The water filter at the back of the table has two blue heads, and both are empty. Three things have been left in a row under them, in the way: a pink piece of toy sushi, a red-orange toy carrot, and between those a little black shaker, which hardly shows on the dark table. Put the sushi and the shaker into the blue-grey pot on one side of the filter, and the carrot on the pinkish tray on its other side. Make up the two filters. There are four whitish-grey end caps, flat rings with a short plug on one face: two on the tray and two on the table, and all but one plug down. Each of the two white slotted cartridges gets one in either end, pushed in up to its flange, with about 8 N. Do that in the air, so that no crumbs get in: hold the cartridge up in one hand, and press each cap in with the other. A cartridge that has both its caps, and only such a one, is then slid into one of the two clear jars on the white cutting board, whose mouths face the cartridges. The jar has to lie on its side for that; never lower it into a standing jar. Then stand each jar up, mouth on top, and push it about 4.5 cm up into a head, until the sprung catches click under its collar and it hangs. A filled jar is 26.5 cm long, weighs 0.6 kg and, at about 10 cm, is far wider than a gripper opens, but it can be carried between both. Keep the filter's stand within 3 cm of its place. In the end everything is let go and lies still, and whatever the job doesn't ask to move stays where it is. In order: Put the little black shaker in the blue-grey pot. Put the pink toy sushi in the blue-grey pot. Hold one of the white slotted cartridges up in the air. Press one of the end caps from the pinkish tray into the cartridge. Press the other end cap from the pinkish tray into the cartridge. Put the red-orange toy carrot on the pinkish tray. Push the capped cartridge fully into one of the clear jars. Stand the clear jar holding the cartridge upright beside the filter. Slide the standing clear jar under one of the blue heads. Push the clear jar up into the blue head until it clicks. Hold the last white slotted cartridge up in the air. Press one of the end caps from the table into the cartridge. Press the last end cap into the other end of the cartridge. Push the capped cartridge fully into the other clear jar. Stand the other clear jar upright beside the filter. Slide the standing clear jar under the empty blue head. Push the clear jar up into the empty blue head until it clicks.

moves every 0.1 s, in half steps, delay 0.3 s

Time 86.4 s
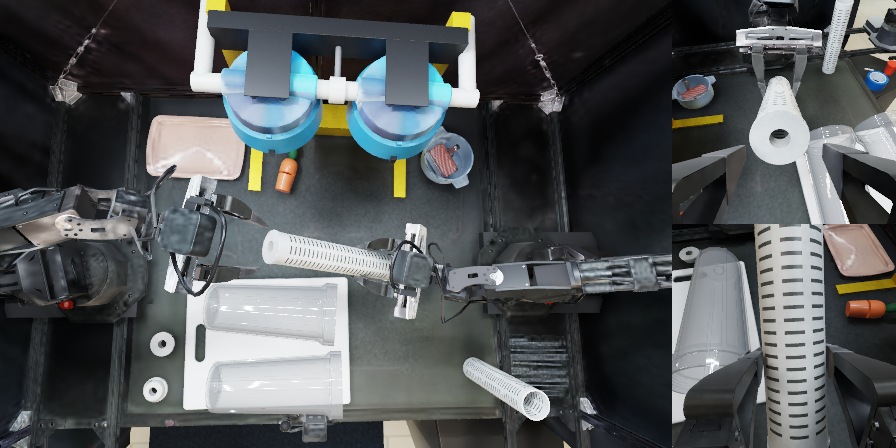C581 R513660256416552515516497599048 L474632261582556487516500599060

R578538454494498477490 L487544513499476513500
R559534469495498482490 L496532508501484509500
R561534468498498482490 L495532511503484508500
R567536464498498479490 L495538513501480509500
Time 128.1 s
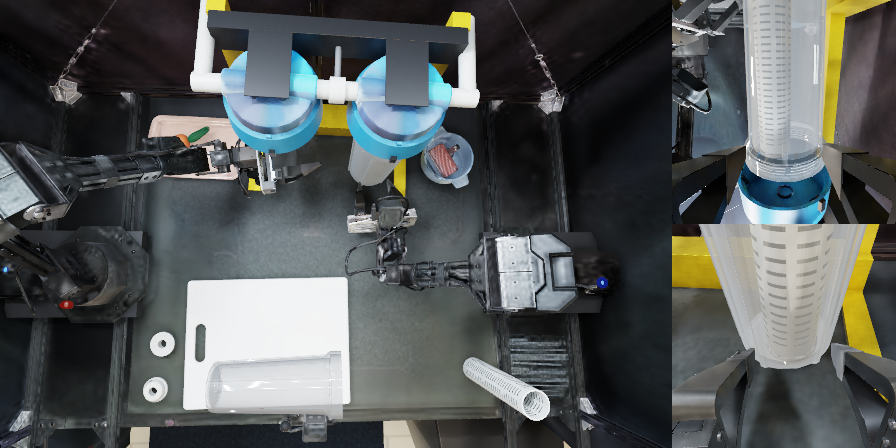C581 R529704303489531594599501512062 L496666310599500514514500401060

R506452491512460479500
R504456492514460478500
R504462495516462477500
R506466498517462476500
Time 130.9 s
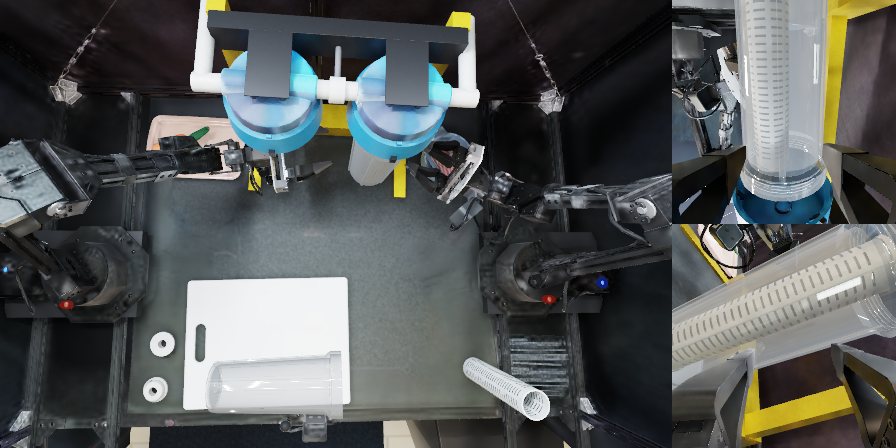C581 R543673311405501532509405529062 L504670312599500514514500401060

R494512509519480499500 L528506502
R495512511521480498500 L526494502
R495510511517482500500 L523490501
R493508512514486500500 L516494499
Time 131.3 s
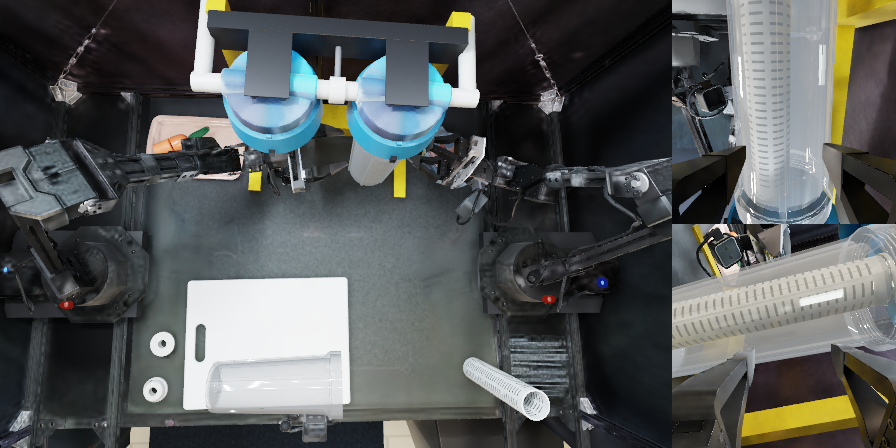C581 R543672313402498519504401515062 L511673313599500514514500401060

R488504511514486500500 L509496496
R487504509512488499500 L507500495
R485502506504492499500 L506500498
R485502503 L505498497
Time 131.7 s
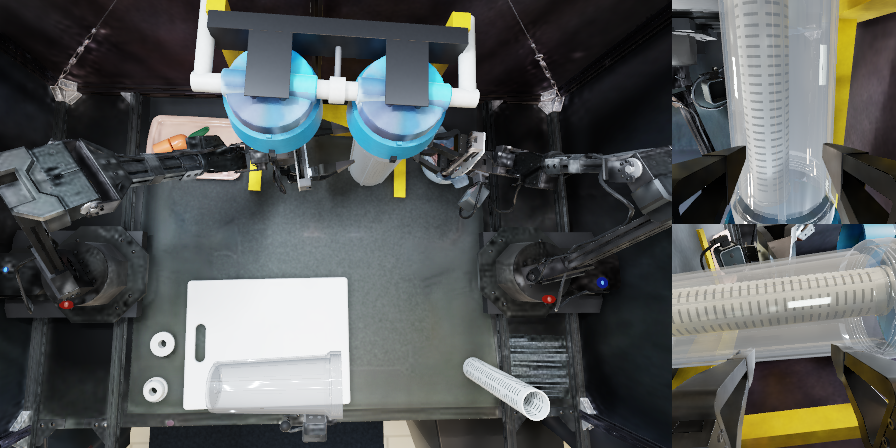C581 R543672315401497510504400503062 L513671314599501515515501401060

R484500501 L505500497
R484502501 L505500497
R486502500 L504498495
R487504499
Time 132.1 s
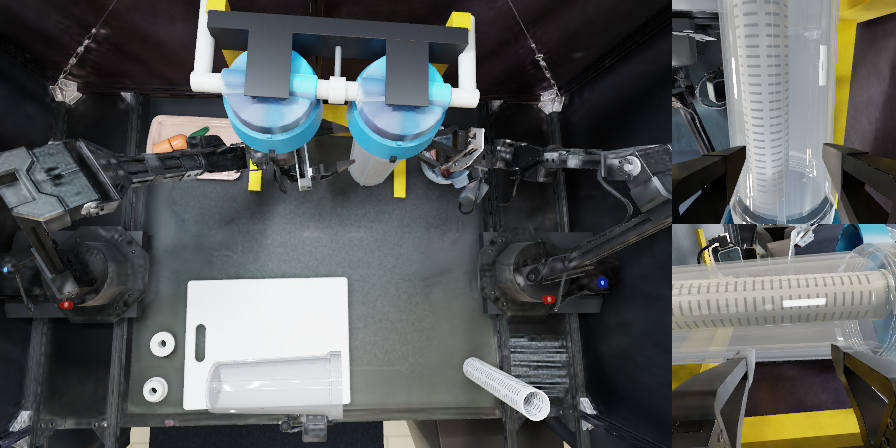C581 R542671316400496508504400500062 L513671314599501515515501401060

R490504500
R489504498
R489504498
R492504498
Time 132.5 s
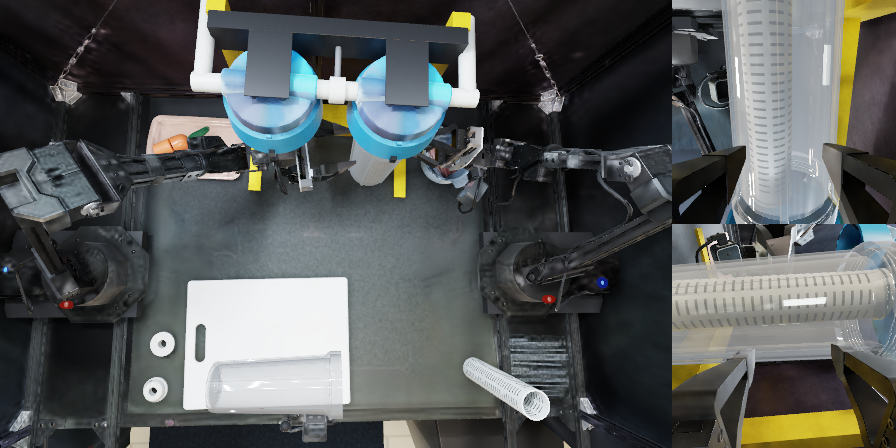C581 R542671316400496508504400500062 L514671313599500514514500401060

R496506501
R498506501
R497506499
R499504498
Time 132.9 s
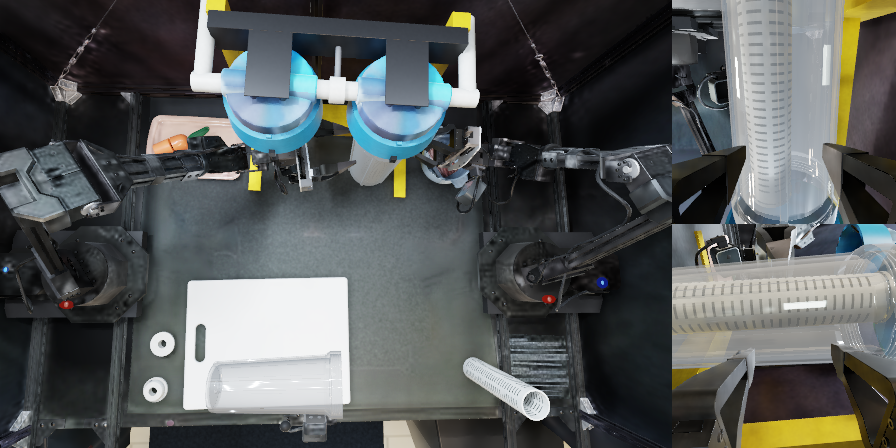C581 R540670316400496507504400500062 L514671313599500514514500401060

hold
hold
hold
hold
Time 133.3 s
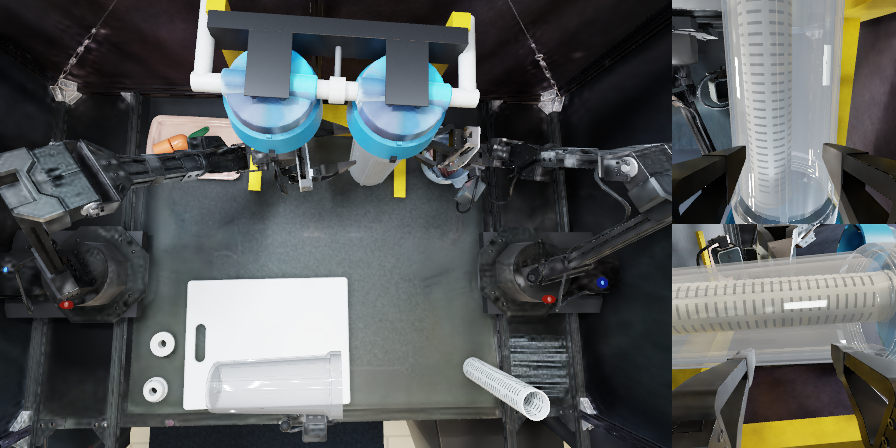C581 R540671316400497507503400501062 L514671313599500514514500401060

R497502502 L511514505
R492506506497500499500 L520528508498500504500
R485506496497496499500 L523520491498504504500
R481504484499492498500 L521506474500508500500
R479504473501488497500 L522502461503510501500
R473502465501484497500 L528500449503512501500
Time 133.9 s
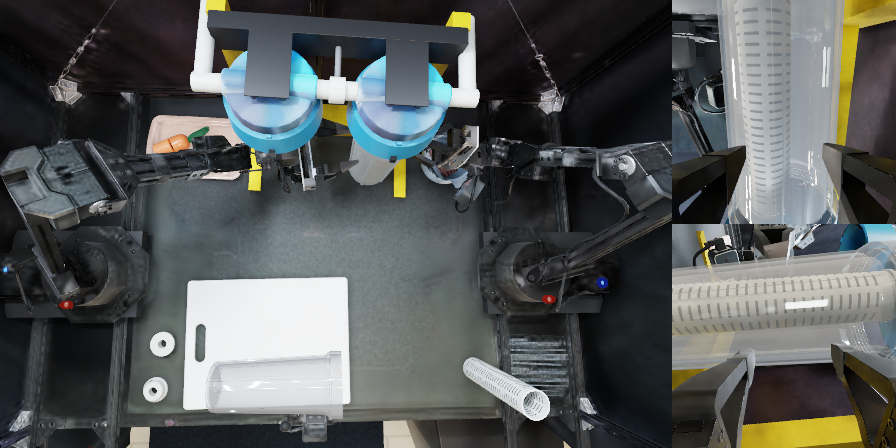C581 R540672317400497507503400502061 L516674314599502514514500401060

R473498468500486500500 L528494452502512499500
R475496471501488502500 L527488455502510496500
R475484474502488503500 L528468456503510493500
R475470474506490505500 L528448456505510489500
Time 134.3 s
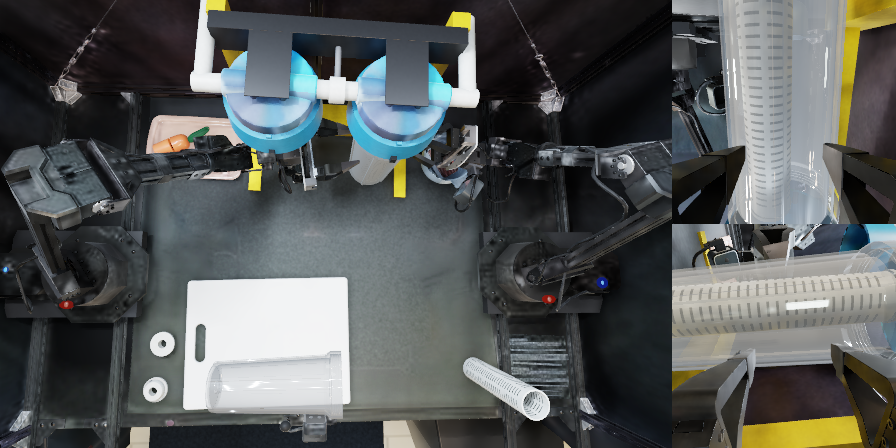C581 R540672317400497507503400502061 L516674314599501514514499401061

R474466472506490505500 L524448454503510491500
R472466470505490504500 L520452452504510492500
R474466469503490505500 L521452449503512493500
R472468466503488505500 L518456449504512495500
R476474473503490505500 L517464454504510495500
R479478476502492503500 L514474461503508498500
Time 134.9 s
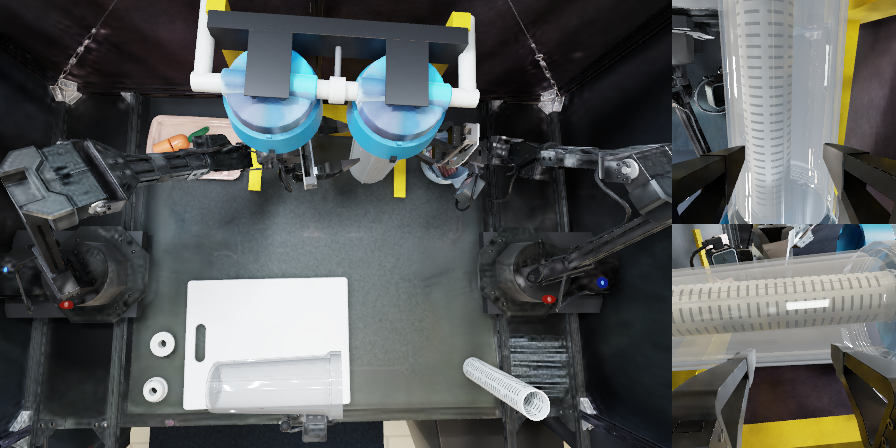C581 R539670317400497508504400502061 L516671315599500515515499401061

R482482481502494503500 L512478465503508498500
R484480484505494504500 L512480468503508498500
R488482486505496504500 L510484472503506498500
R490482490503498505500 L507484478
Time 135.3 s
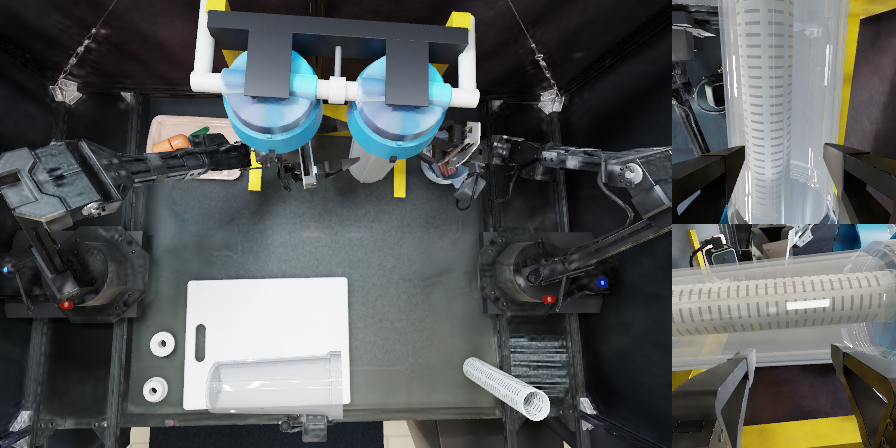C581 R539668317400496508504400502061 L515670315599501515515499401061

R492482491 L509484477503506498500
R492482491 L509482477503506498500
R492484488504496502500 L509482477503506498500
R492484488504496502500 L510480476502506496500
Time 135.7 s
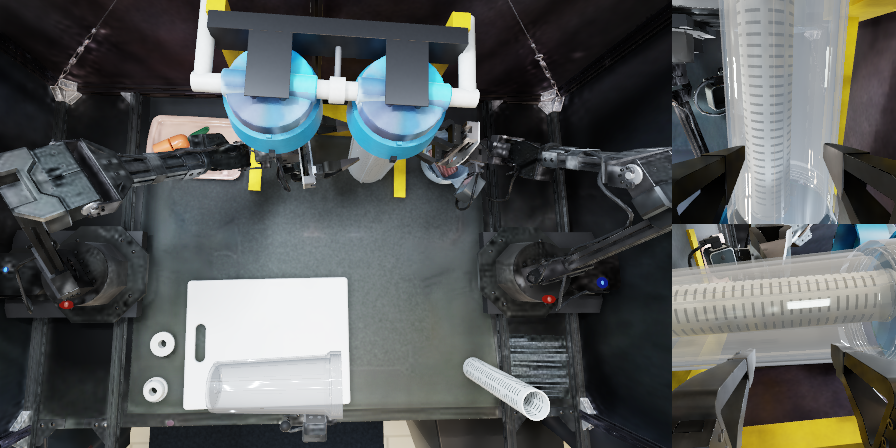C581 R539668317400496508504400502061 L515670315599501515515499401061

R493486490 L510478476502506496500
R493486490 L510478476502506496500
R493488490 L510478476504506495500
R493486490 L510478476504504495500
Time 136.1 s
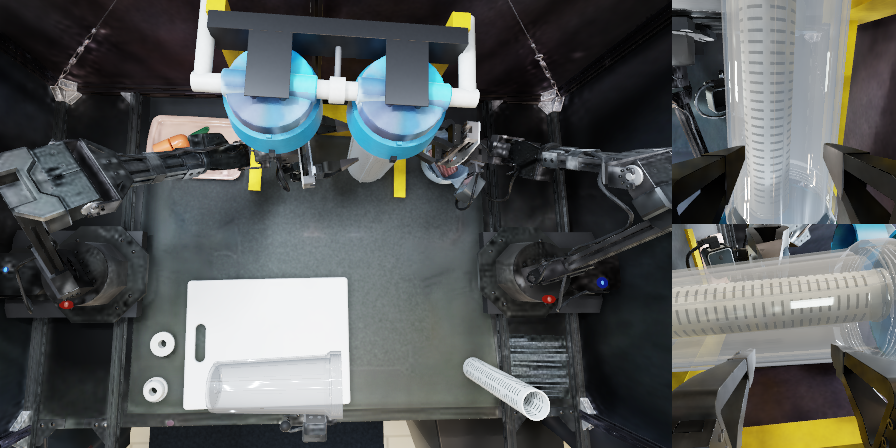C581 R539668317400496508504400502061 L515671315599502515515499401061

R493486490 L510478476504504495500
R493488490 L510478476502504496500
R493488490 L511478478502506496500
R494492492 L510480479502506496500
R494494492 L510484479502506496500
